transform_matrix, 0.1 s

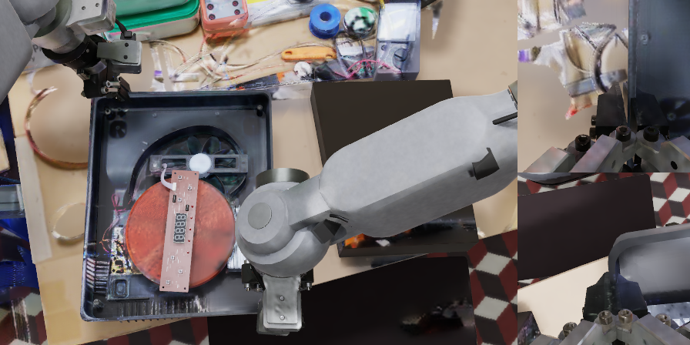R 286 -22 87, -1 0 -100, 15 99 0, 3. L 624 153 88, -6 -30 -95, -99 16 1, 5. Camera 106 33 1028, 36 -6 -93, -17 -99 0
right matrix: -0.989 0.148 -0.009 0.286 0.148 0.989 0.003 -0.022 0.010 0.001 -1.000 0.087; gripper: 0.003
left matrix: -0.154 -0.986 -0.056 0.624 -0.940 0.164 -0.300 0.153 0.305 0.006 -0.952 0.088; gripper: 0.005

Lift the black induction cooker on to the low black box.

right matrix: -0.989 0.150 -0.003 0.289 0.150 0.989 0.000 -0.023 0.002 -0.001 -1.000 0.103; gripper: 0.000
left matrix: -0.154 -0.987 -0.051 0.625 -0.938 0.163 -0.306 0.151 0.311 0.001 -0.951 0.104; gripper: 0.000
